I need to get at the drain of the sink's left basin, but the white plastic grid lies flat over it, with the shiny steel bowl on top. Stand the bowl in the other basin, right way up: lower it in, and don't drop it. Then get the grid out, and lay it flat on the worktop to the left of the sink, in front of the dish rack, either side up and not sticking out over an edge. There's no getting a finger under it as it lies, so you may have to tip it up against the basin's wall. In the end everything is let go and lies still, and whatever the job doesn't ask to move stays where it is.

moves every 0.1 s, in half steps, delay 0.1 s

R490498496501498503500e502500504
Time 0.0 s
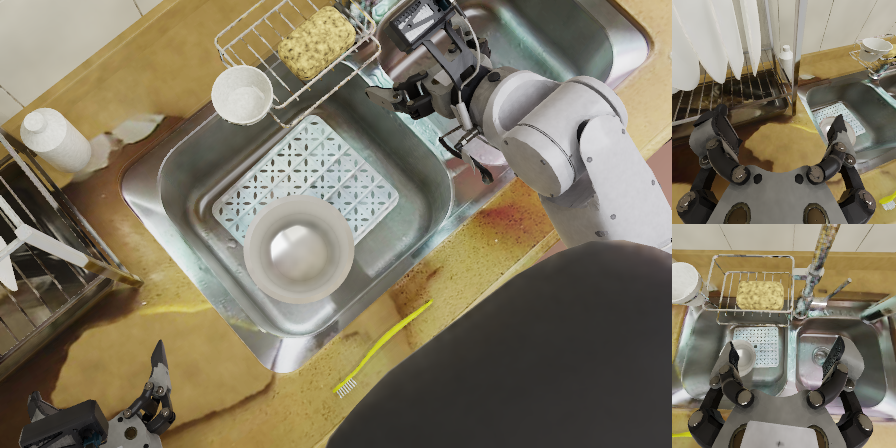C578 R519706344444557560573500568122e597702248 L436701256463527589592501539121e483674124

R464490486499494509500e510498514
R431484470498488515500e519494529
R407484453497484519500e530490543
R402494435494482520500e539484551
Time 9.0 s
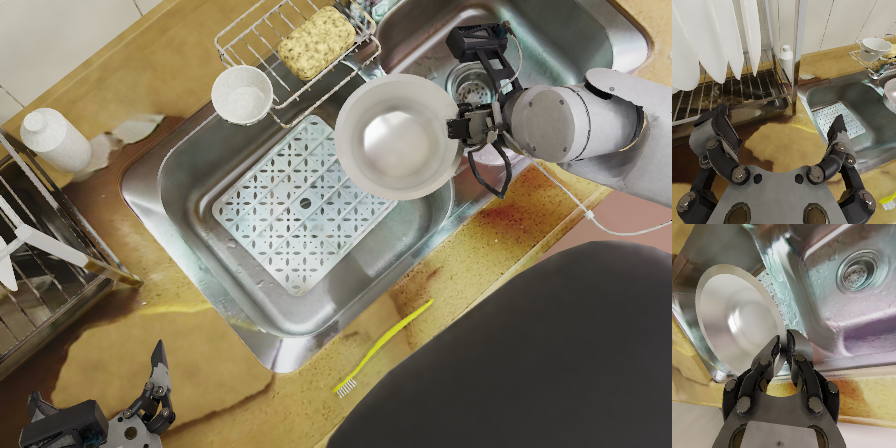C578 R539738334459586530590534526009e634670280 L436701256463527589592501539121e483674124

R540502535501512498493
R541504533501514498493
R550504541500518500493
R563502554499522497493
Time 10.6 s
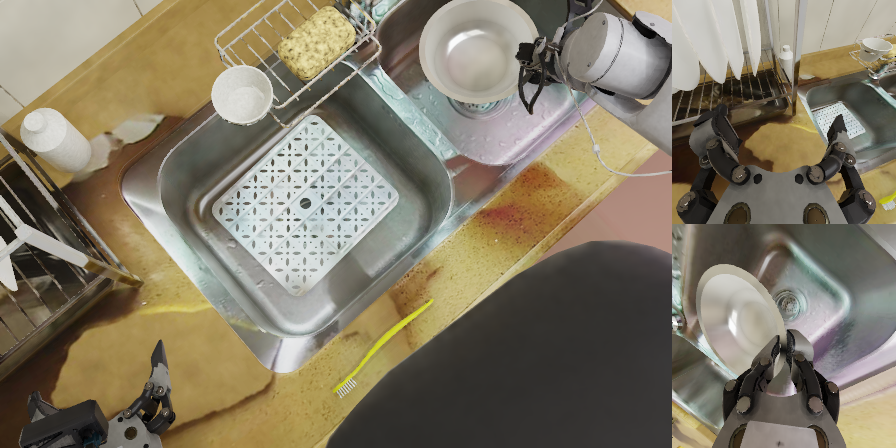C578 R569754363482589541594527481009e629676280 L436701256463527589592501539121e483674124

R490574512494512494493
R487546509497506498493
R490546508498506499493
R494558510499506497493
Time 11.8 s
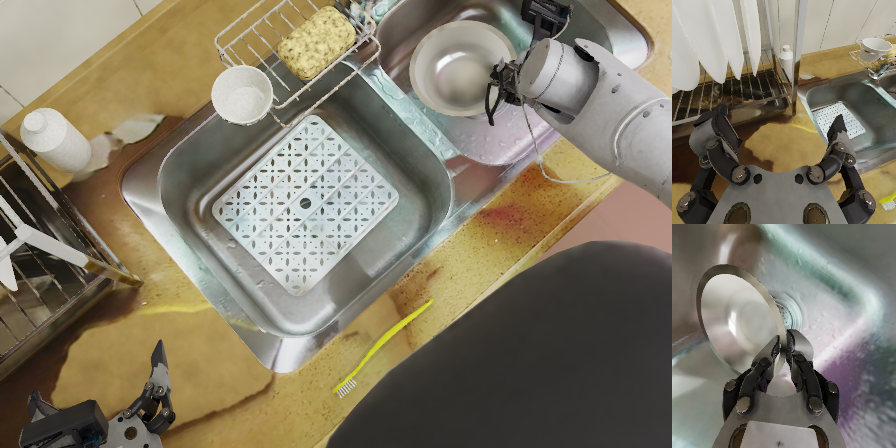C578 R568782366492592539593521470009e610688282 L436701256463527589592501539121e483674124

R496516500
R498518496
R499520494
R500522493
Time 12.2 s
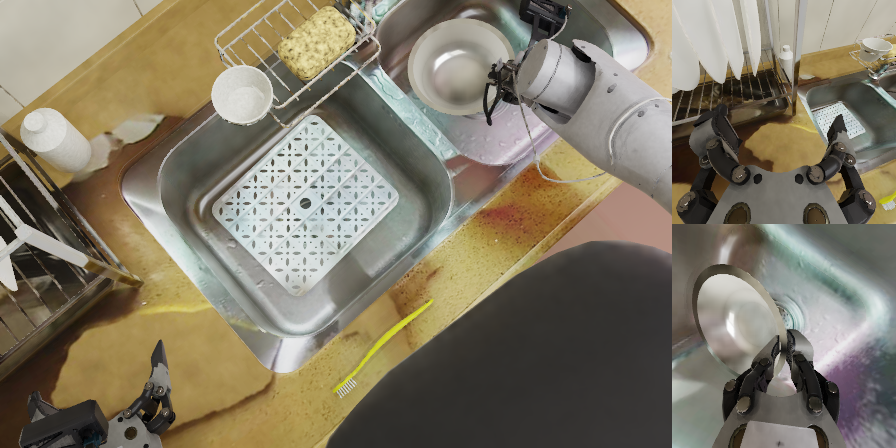C578 R568783368491591540593522470009e608688283 L436701256463527589592501539121e483674124

R501518491498500499529
R499512490497500498529
R497506493498500499522
R497504498500498500505
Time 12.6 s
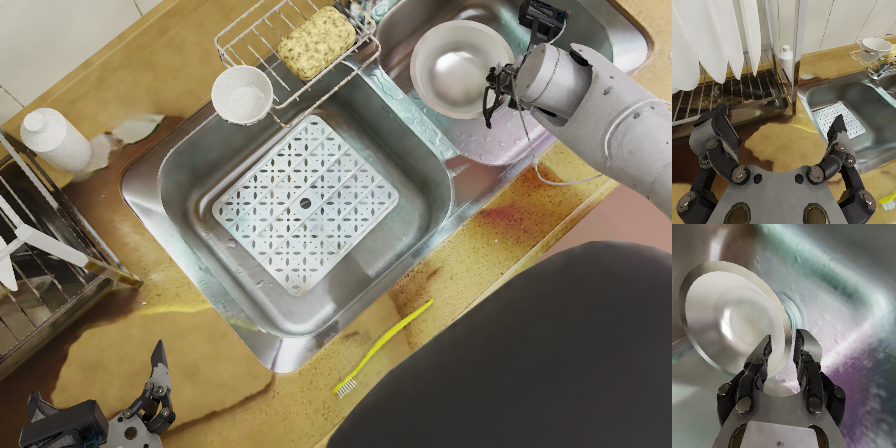C578 R568786367492592539593521470034e607689283 L436701256463527589592501539121e483674124

R498502499
hold
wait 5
R499454494
R498406492
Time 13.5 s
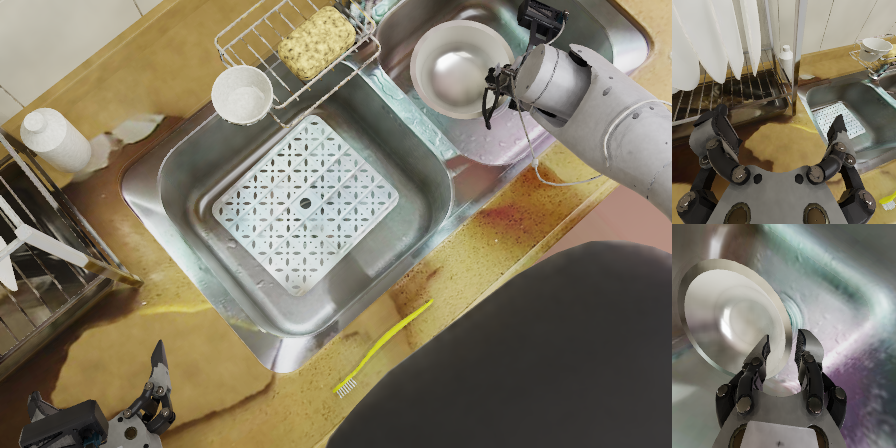C578 R568785366492592538593521470036e609688283 L436701256463527589592501539121e483674124

R496382495507484504500
R498386492510470506500
R504396483510464506500
R502398482510464506500
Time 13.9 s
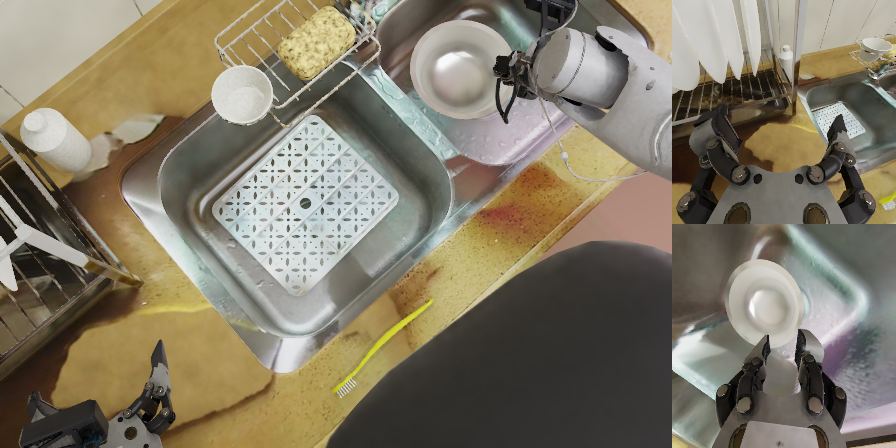C578 R565764363483590540595525484036e623681281 L436701256463527589592501539121e483674124

R487418468510464504500
R472436458508464503500
R457466449504470500500
R453484451504476498500
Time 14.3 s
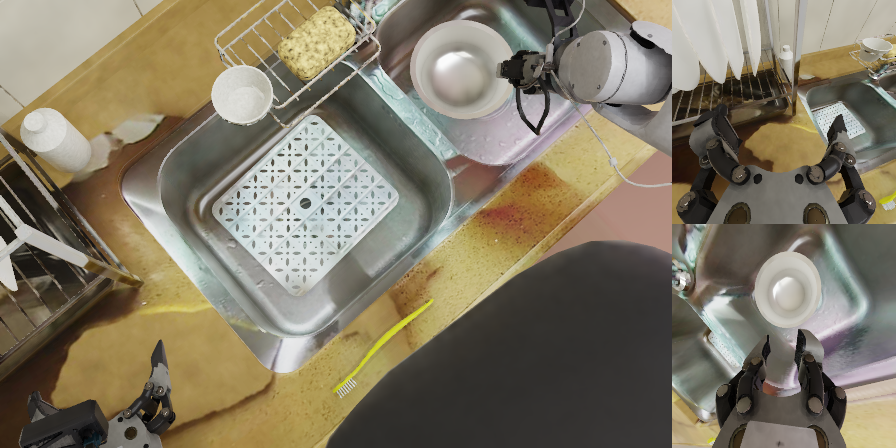C578 R561749356470587539595529509036e634671280 L436701256463527589592501539121e483674124

R448494448503478499500
R448496448503478499495
R447498450503480499495
R442500446503480499500
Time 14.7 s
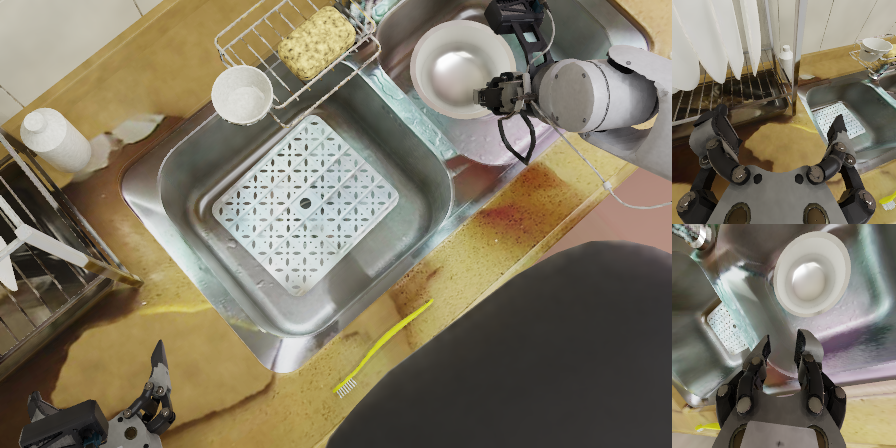C578 R551748346465587536593527524034e634670280 L436701256463527589592501539121e483674124

R457498463502486501500
R457498463502486501500
R450498459503482499500
R438500444502480501500
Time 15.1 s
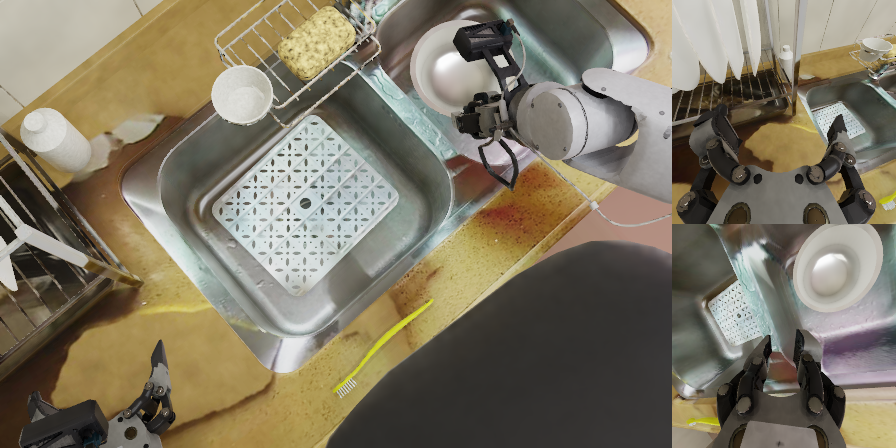C578 R543749338462586533590526535032e633672281 L436701256463527589592501539121e483674124

R457498463502486501500
R457498463500486500495
R450498459502482501495
R439496447502480501500
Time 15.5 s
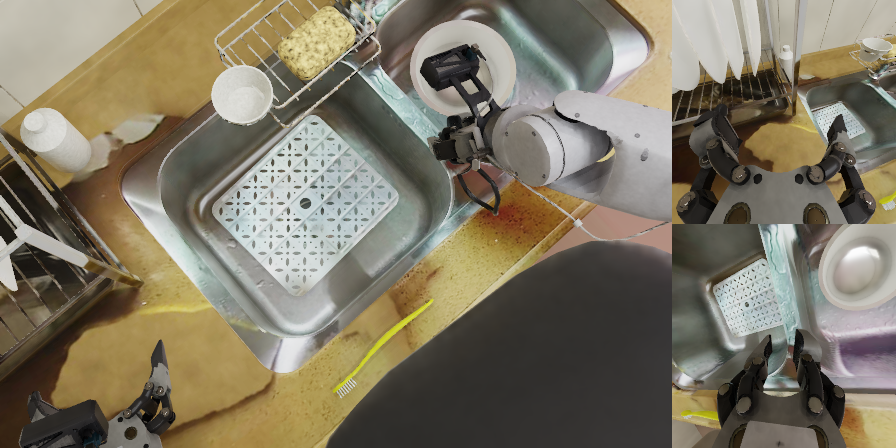C578 R534749330459586530585525546029e630674281 L436701256463527589592501539121e483674124

R457498463502486501500
R458506466503486499500
R454518461503484495500
R450522456502484494500
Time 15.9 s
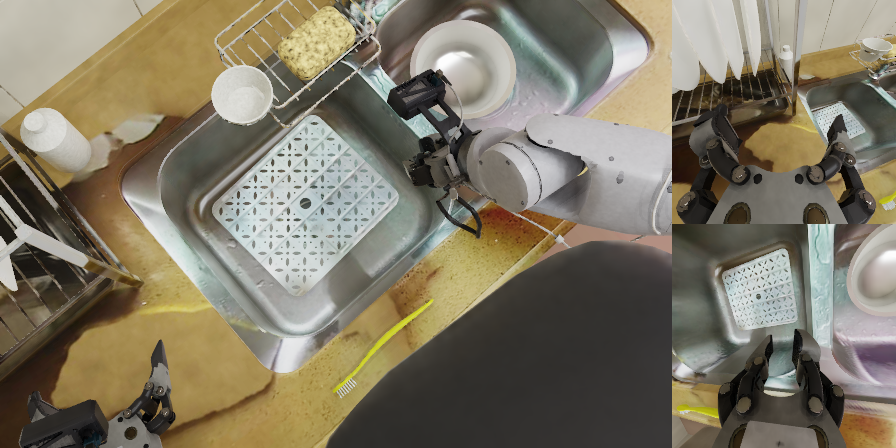C578 R525750322457586527580523556028e625678282 L436701256463527589592501539121e483674124

R459538471505488489491
R467556481508492484491
R469562478506492483494
R467562488506492483500
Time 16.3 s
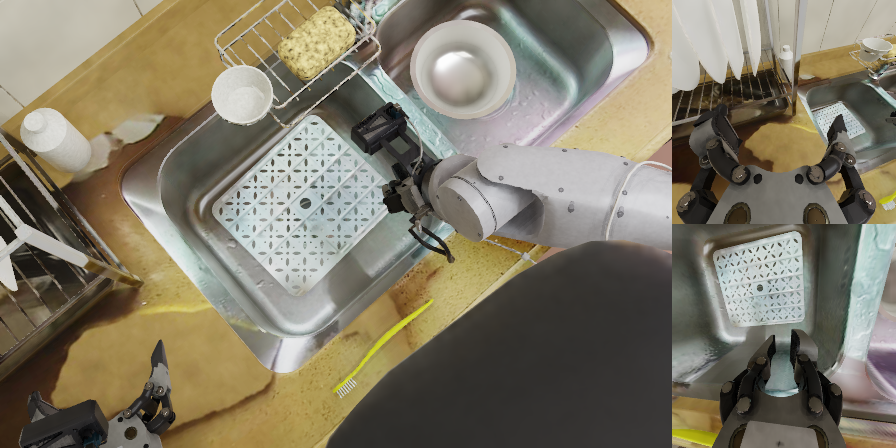C578 R519760317464589527577512563020e616684284 L436701256463527589592501539121e483674124

R469564504507496481500
R470560510507498481500
R476536504505498489500
R479526510503500492500
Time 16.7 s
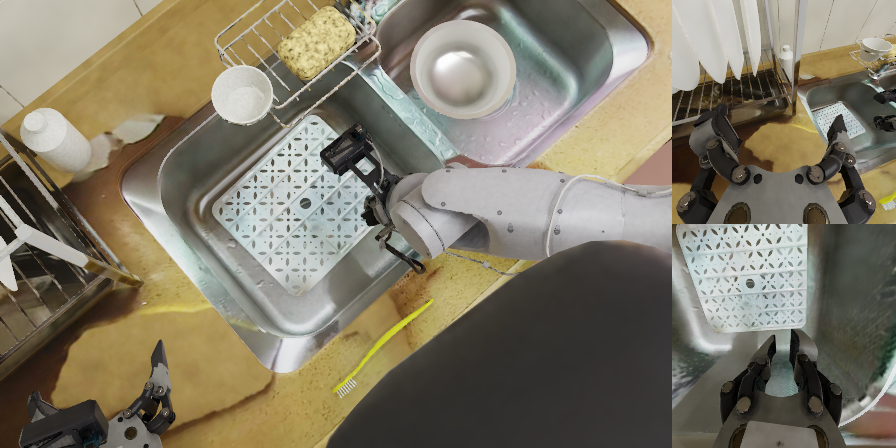C578 R514772317475592531575499566019e603689284 L436701256463527589592501539121e483674124

R483526520504500490500e455516493
R481524519504500490500e453516492
R481520512503502492500
R485516512503500495500
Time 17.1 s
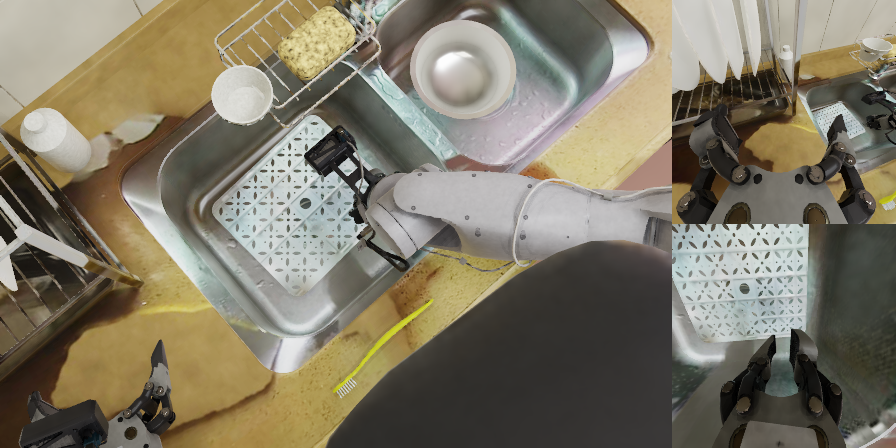C578 R511777320481592533575492566019e595691284 L436701256463527589592501539121e483674124

R487512509502500497500
R489510510502500497500
R489508510502500497500
R490508508502500497500
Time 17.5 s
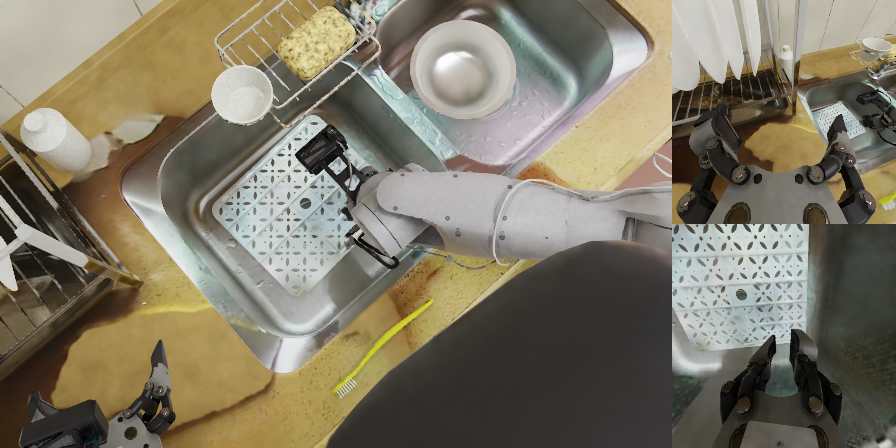C578 R509780322484592535575488566019e590692284 L436701256463527589592501539121e483674124

R491510506502500497500
R492506505
R496502502
R496498502e495506492
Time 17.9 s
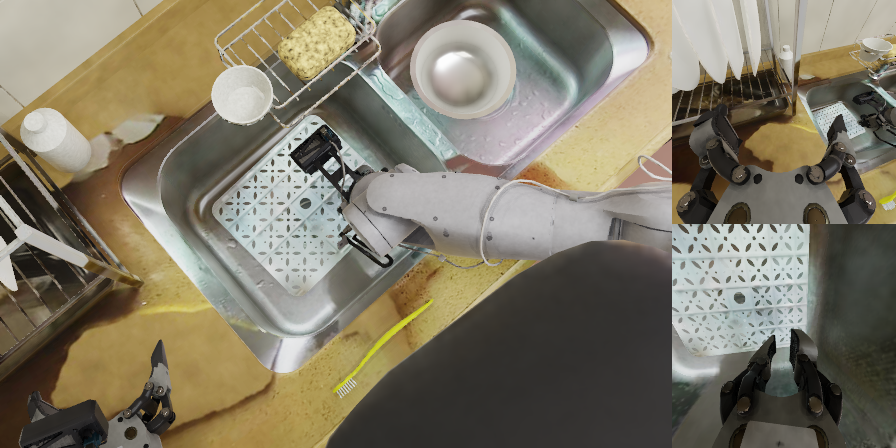C578 R508782323486592535574486565019e587692284 L436701256463527589592501539121e483674124

Re498506492
hold
hold
hold
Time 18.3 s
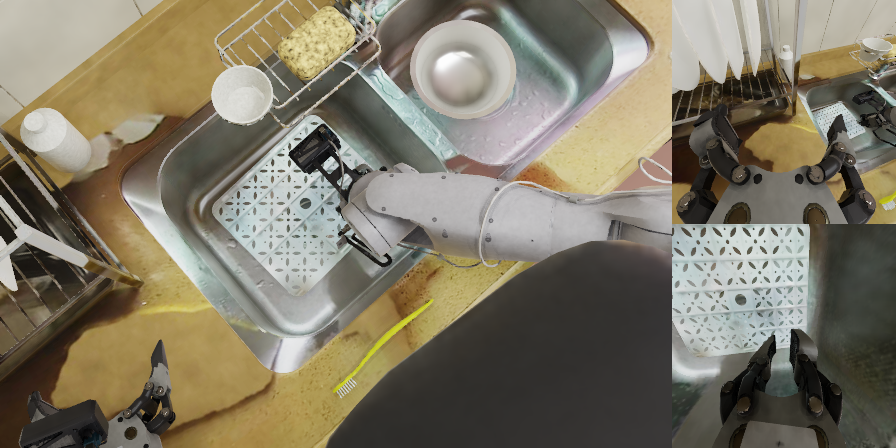C578 R508782323486592535574486566019e587693283 L436701256463527589592501539121e483674124

hold
hold
R487522513499500497500
R472542525
R461548532499502497500
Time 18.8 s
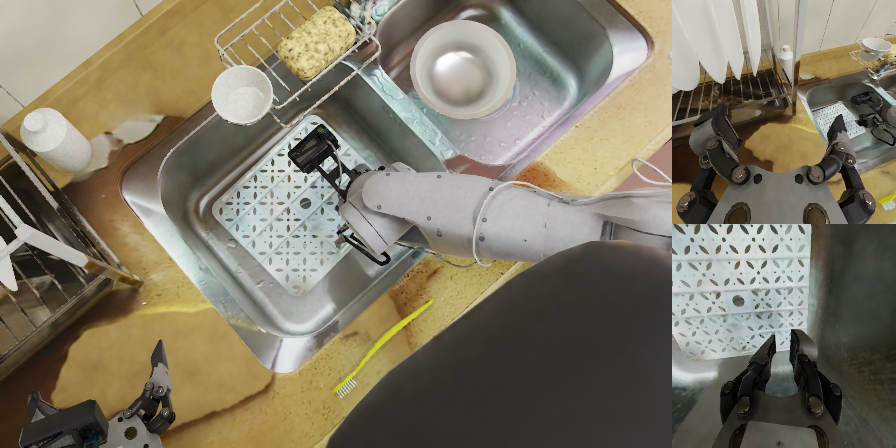C578 R507785324487593535574485566019e583693282 L436701256463527589592501539121e483674124

R458548533
R472534518
R490522505
R497516498
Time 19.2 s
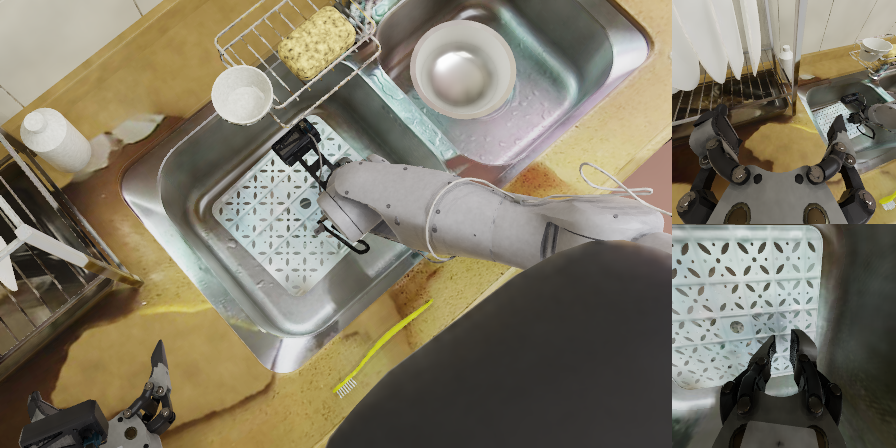C578 R501794329488593535574485565019e569693280 L436701256463527589592501539121e483674124

R499512497
R498508492
R501508487
R501510479
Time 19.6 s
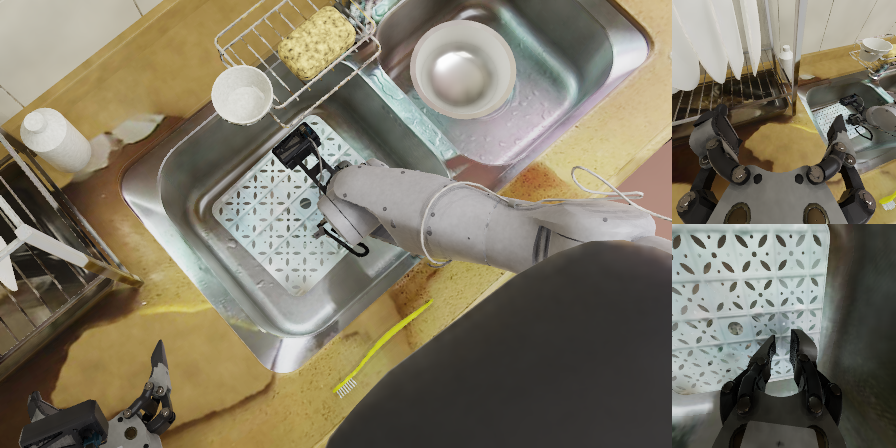C578 R501796328488593535574485565019e568693279 L436701256463527589592501539121e483674124

R498510477
R493508474
R490508467
R488508464
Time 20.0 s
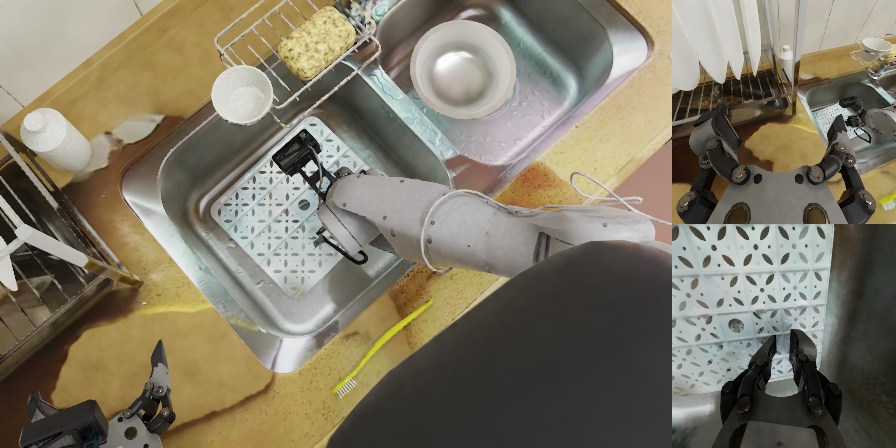C578 R501797326488592537575484564018e568693278 L436701256463527589592501539121e483674124

R488508464
R489508462
R489508462
R490508463
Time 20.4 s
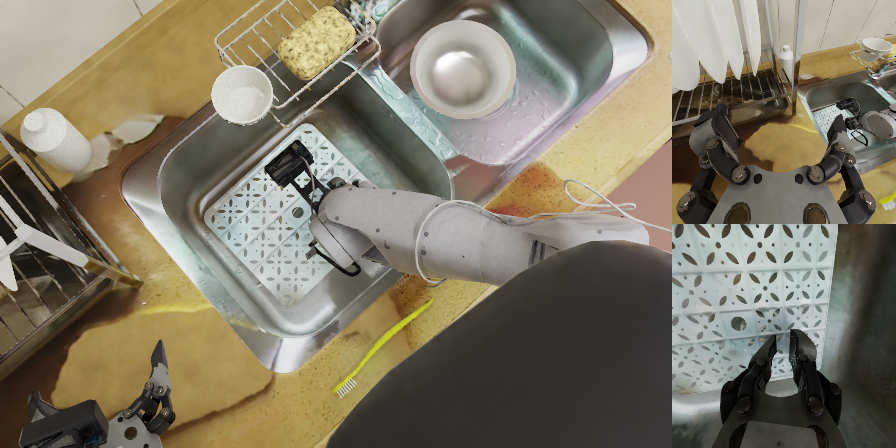C578 R498797322488592537575484564018e566694276 L436701256463527589592501539121e483674124

R493508467
R495508471
R495508471
R496510473
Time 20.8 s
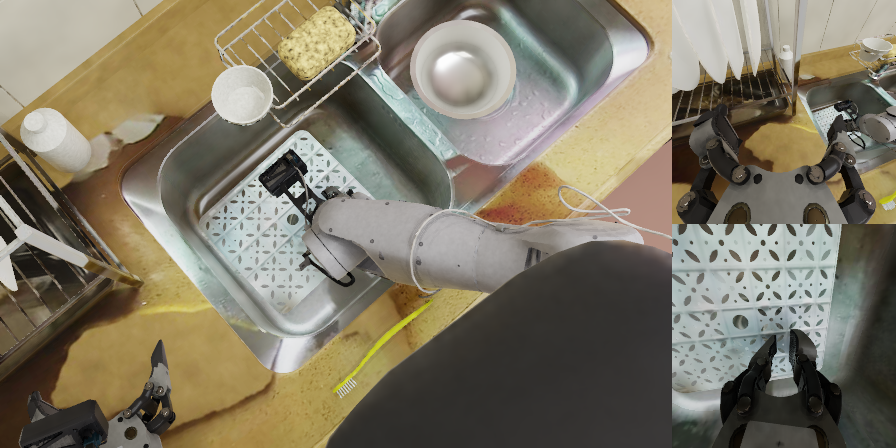C578 R496797318487592537575484565017e565694275 L436701256463527589592501539121e483674124

R496510473
R499510476
R503510481
R507510485
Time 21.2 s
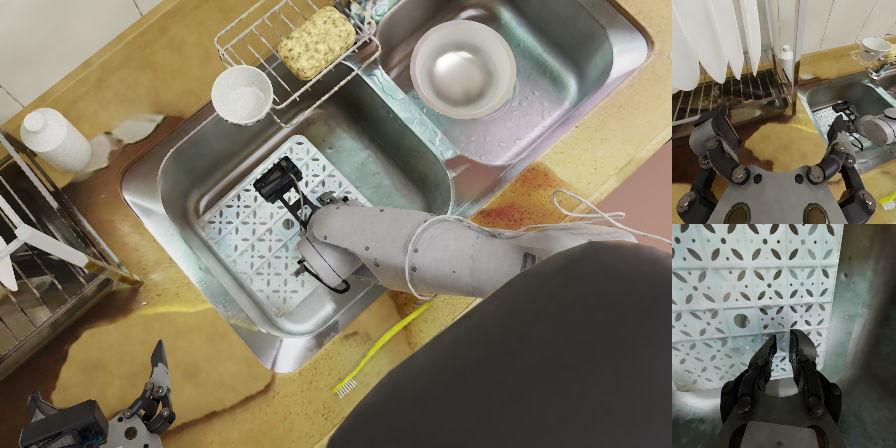C578 R494797316487592537575485565017e564695274 L436701256463527589592501539121e483674124

R509510487
R509508487
R509508487
R508510488
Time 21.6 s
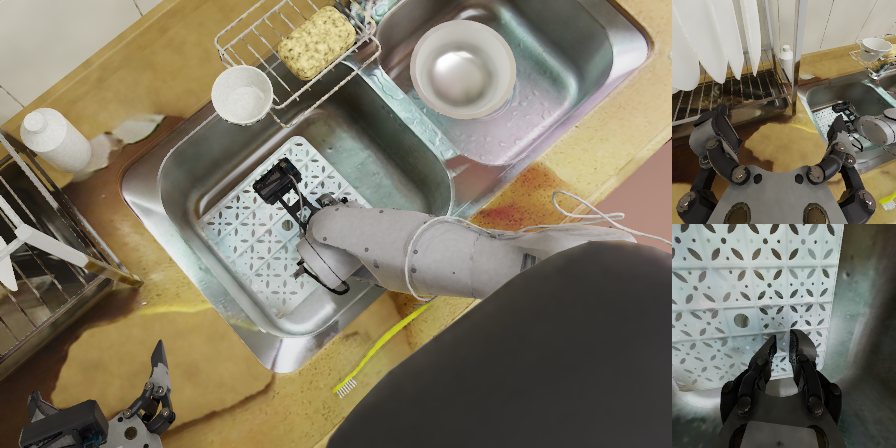C578 R494797315487592536575485565017e564695273 L436701256463527589592501539121e483674124

R508510491
R510508492
R510508492
R508508491
R508508491
R508508491
R510508492
R510508492
R508508491
R512496493495500497500
R513482494491500499500
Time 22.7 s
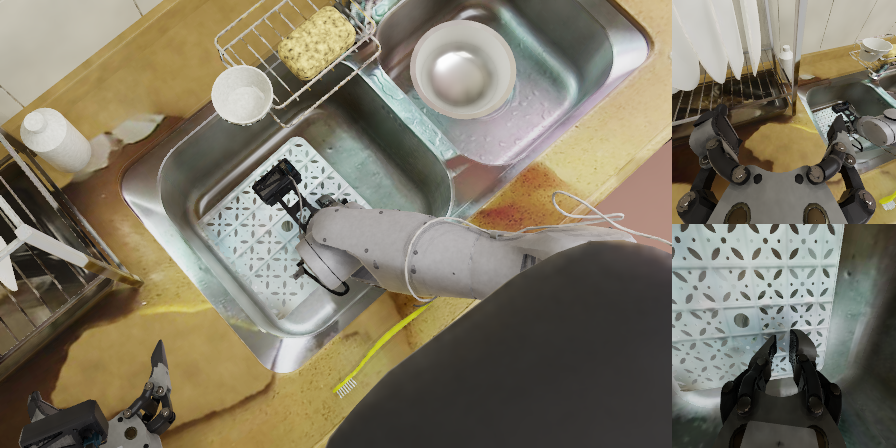C578 R494797315487593535575485565017e565695274 L436701256463527589592501539121e483674124

R518480509482498505515
R520486520475498510515
R530490531472500511523
R525488532471502512516
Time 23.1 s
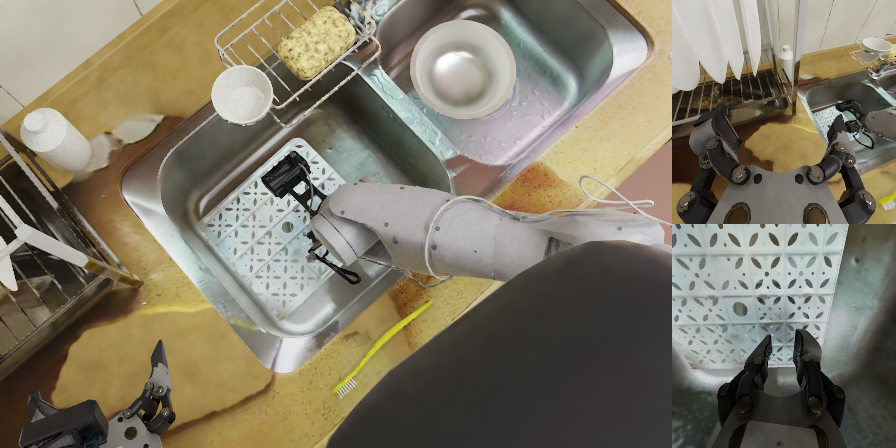C578 R497795314483596520573499568034e571694278 L436701256463527589592501539121e483674124

R525488532472502511523
R527490532472502511515
R527492529472502511521
R526494531473502509514
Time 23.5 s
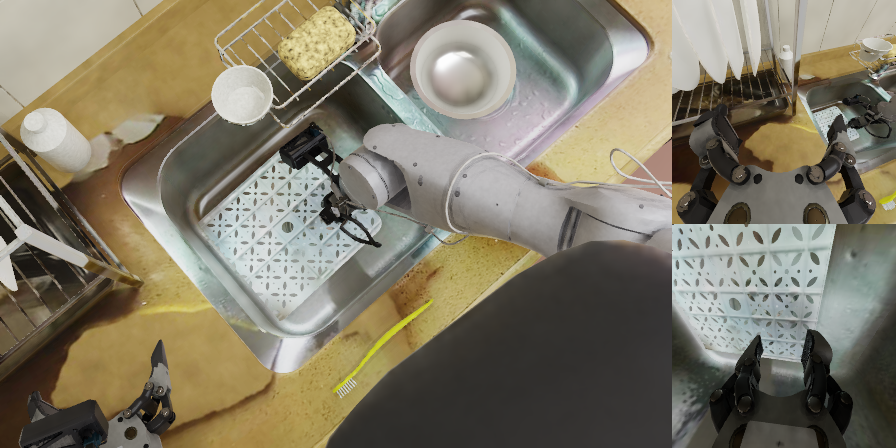C578 R501793317474597498572521566060e574692283 L436701256463527589592501539121e483674124

R517504522485502505510
R506514516
R496510500
R496504500
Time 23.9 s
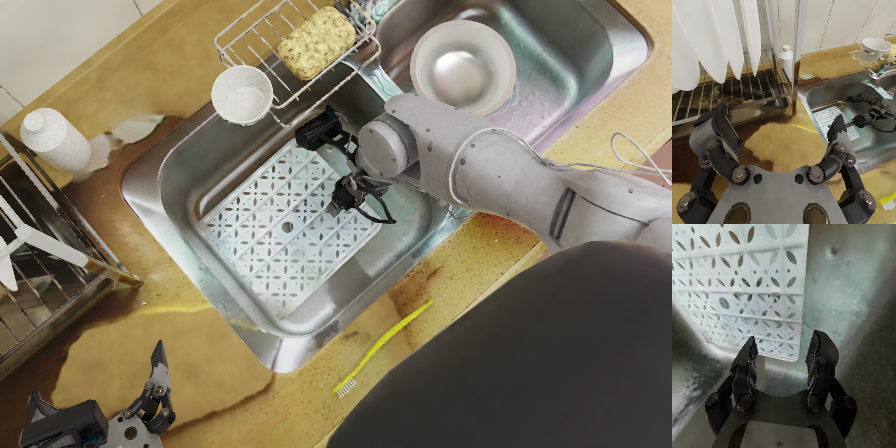C578 R504794321471595489572529563072e572690286 L436701256463527589592501539121e483674124

R494504501
R494504501
R496504500
R492502497
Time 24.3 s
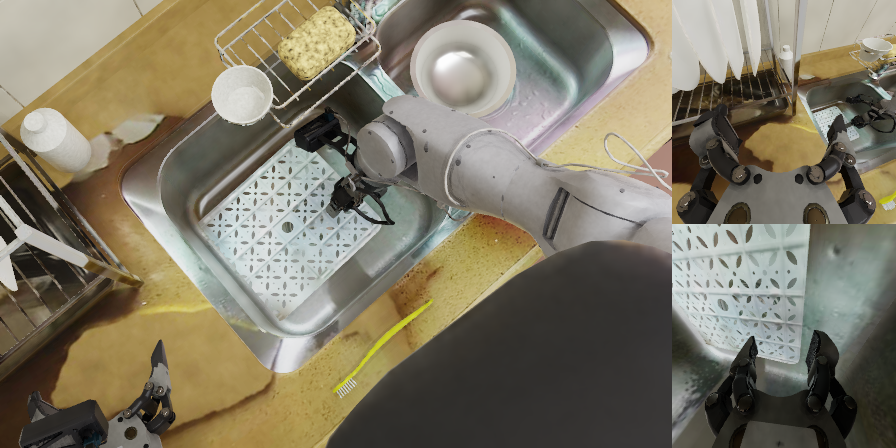C578 R504795321471595489572529563072e570689286 L436701256463527589592501539121e483674124

R490502494
R489500495
R490500496
R489498495
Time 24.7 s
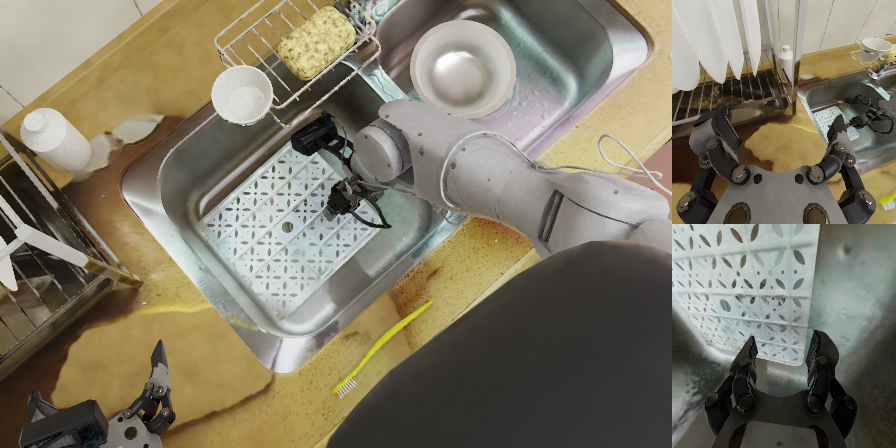C578 R502796319471595489572529563072e568689285 L436701256463527589592501539121e483674124

R492498495
R494498498500498500473
R497500498500498500473
R497498501500498500482
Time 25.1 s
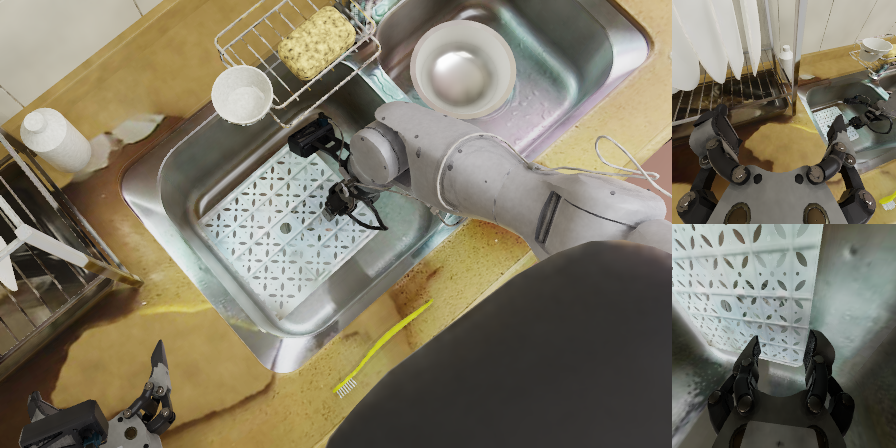C578 R502796319472595489572529563057e568689285 L436701256463527589592501539121e483674124

R492496497
R490496496
R490496496
R492496495
R493498496
R492498497
R492498497
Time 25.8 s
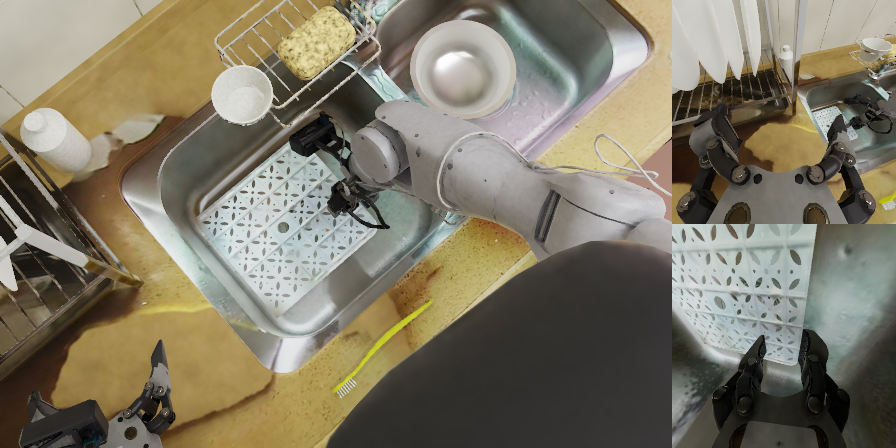C578 R502796319472595489572528563048e568689285 L436701256463527589592501539121e483674124

R493498496
R493498496
R492498497
R492498497
R493498496
R493498496
R492496497
R492496497
R492498497
R492498497
R492490495
R493482493497500501500
R493468493497498505500
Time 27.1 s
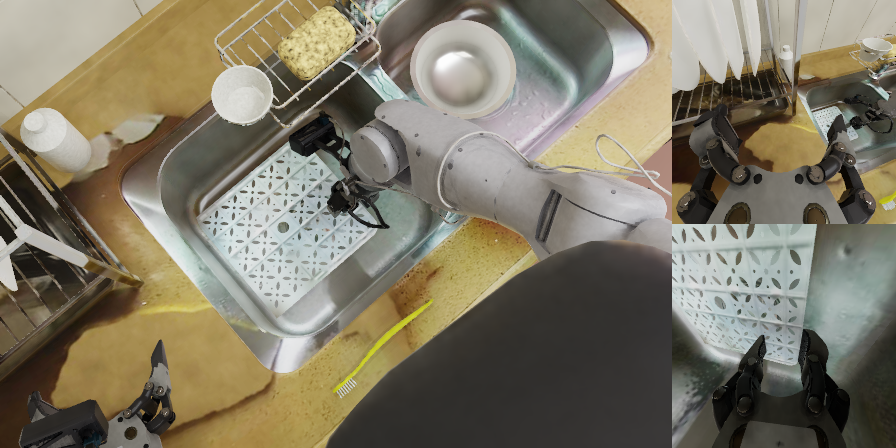C578 R502795319473596489572528563048e569689285 L436701256463527589592501539121e483674124

R491460492496498507500
R489452491500496514500
R489448488505494518500
R489448484515490521500
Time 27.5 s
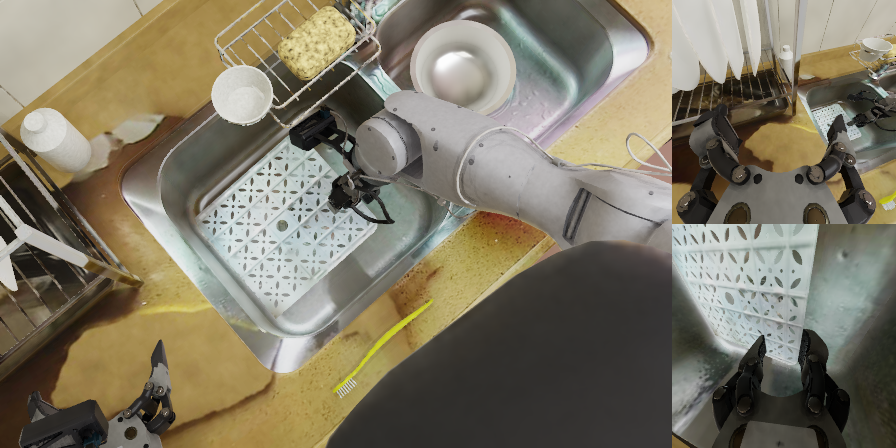C578 R502788319468594489570531564048e578690286 L436701256463527589592501539121e483674124

R487452483521488523500
R490456479523488524500
R488458478522488526500
R487460475520490525500
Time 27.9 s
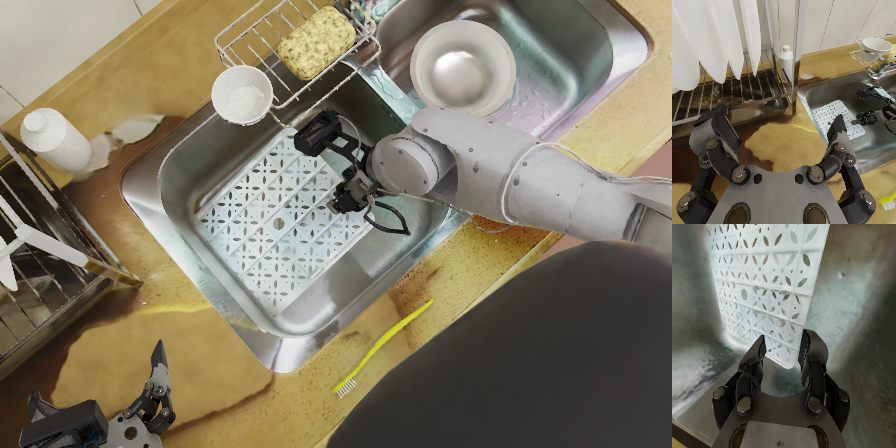C578 R501779318455589500561531573048e593692283 L436701256463527589592501539121e483674124

R488462474520490525500
R487460473519492526500
R486460470516492527500
R483458468511496528500
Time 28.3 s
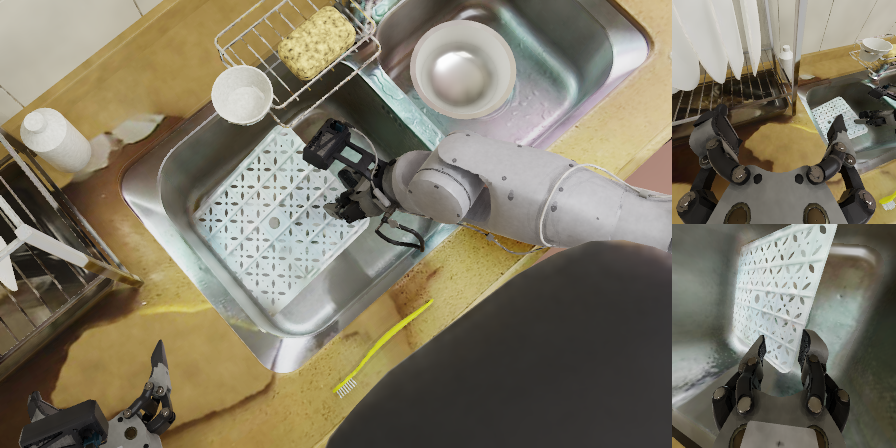C578 R499771316440579511552529580048e603692279 L436701256463527589592501539121e483674124

R483460468507498530500
R481462467496506528500
R481466467485512524500
R482476469476514515500
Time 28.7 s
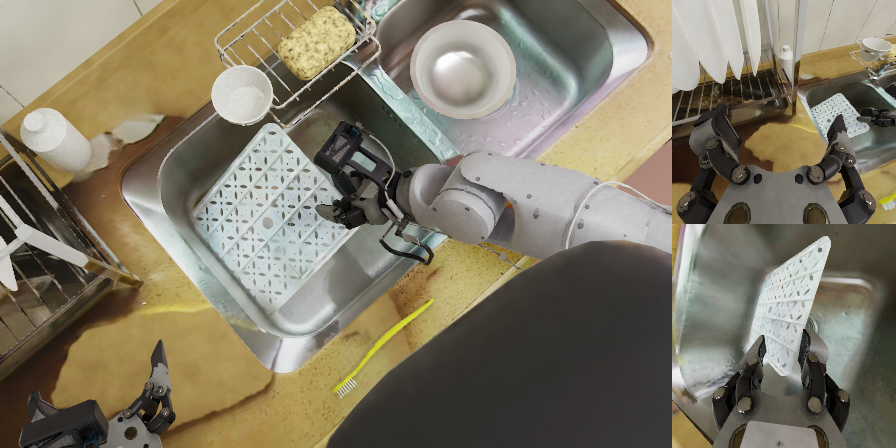C578 R495761314426565516549536579048e610692275 L436701256463527589592501539121e483674124

R484486473471514508500
R486492474471514505500
R493492493475518506500
R494500501477514507500
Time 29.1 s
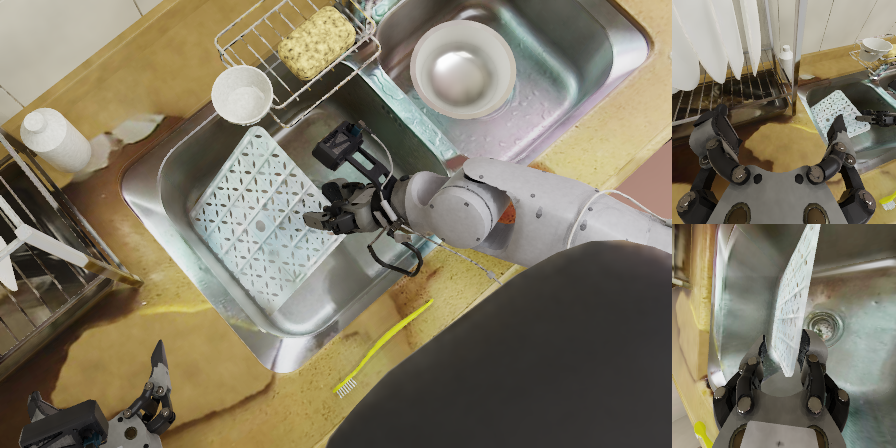C578 R491757308422562512553555565046e609694272 L436701256463527589592501539121e483674124

R494506498478508505500
R497512501483506504500
R498510503485504505500
R497514501485504505500
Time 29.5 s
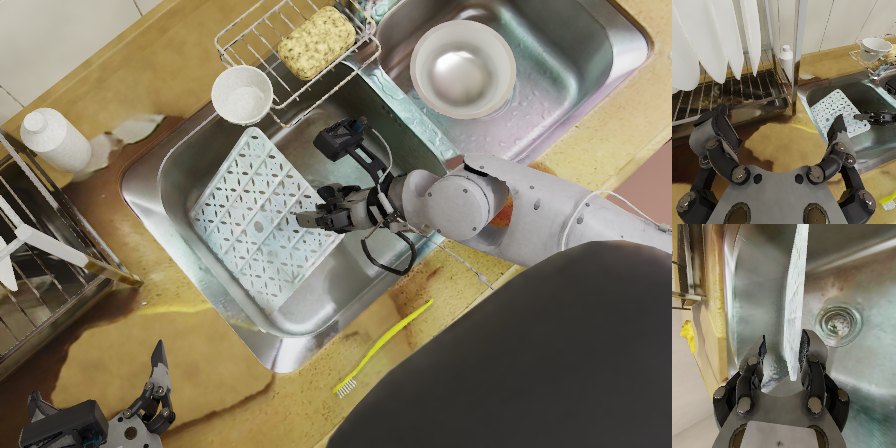C578 R489757307419559506553567553046e607695270 L436701256463527589592501539121e483674124

R498514503485504505500
R499512502489502502500
R505510508
R506506509
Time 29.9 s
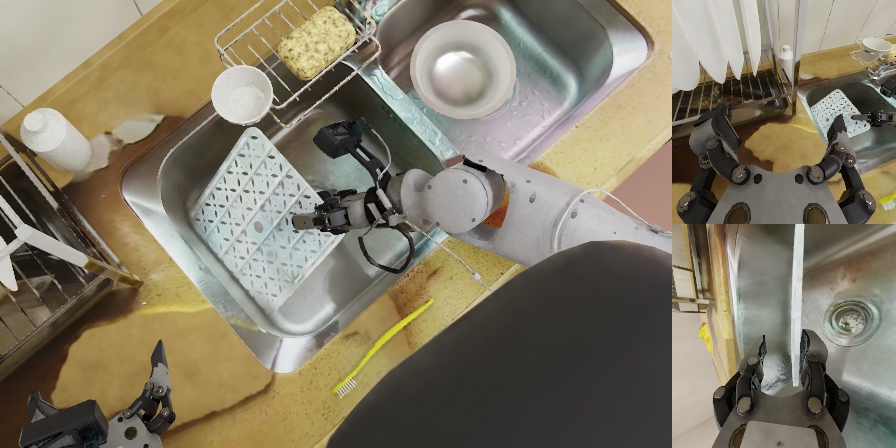C578 R487758306417556502551573545046e605696269 L436701256463527589592501539121e483674124

R506506509
R506506509
R507506507
R506504506
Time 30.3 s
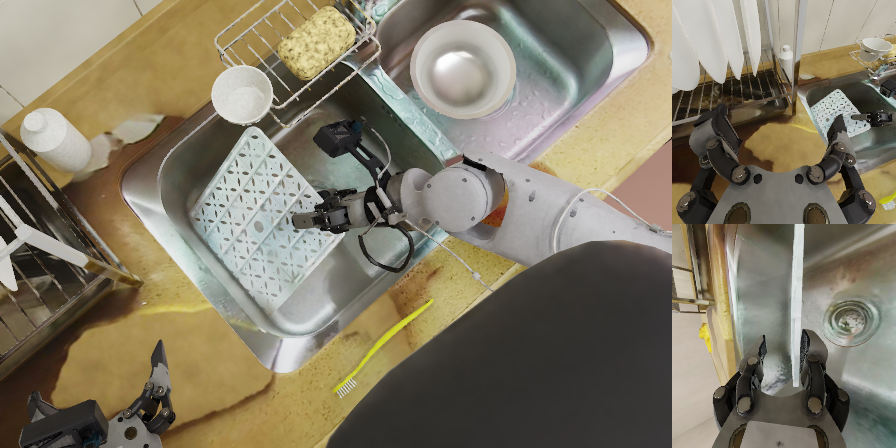C578 R487758306417556502551573545046e604696269 L436701256463527589592501539121e483674124

R505504503
R505504503
R503502502
hold
hold
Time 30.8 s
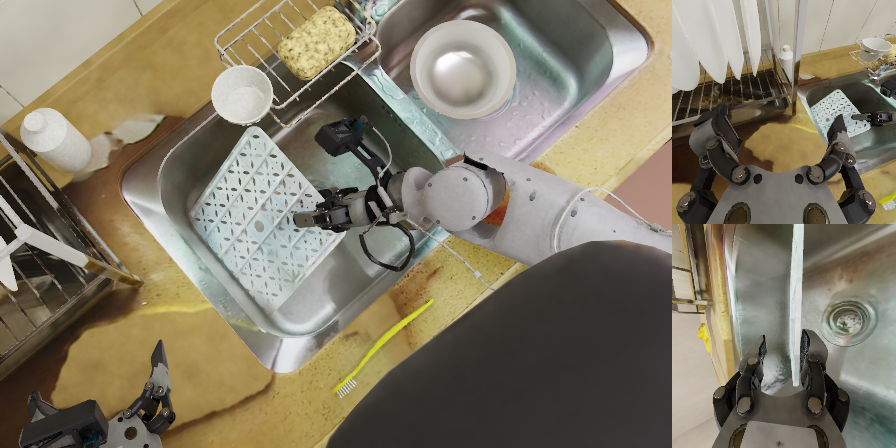C578 R488759307418557502551573545046e604696269 L436701256463527589592501539121e483674124

hold
R507508504500500500481
R511514509502500501481
R513520513500500500470
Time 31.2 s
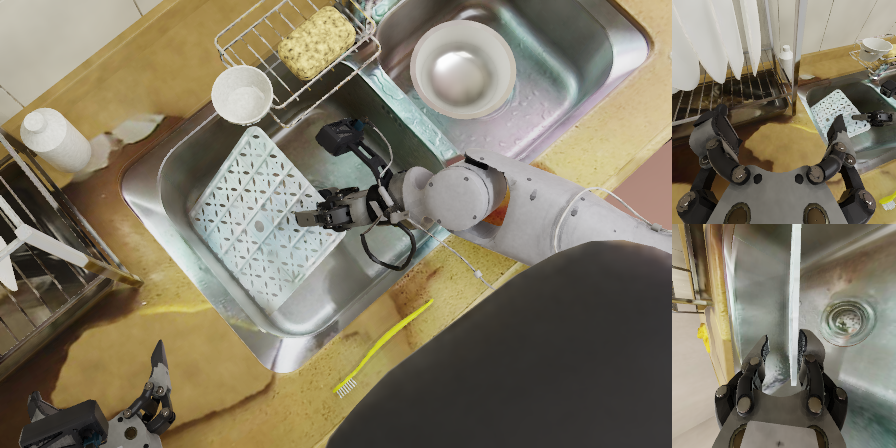C578 R488760307417556502551573545035e605696269 L436701256463527589592501539121e483674124

R513520513500500500480
R506510509500500500481
R501502503500502500490
R497498501500500500495
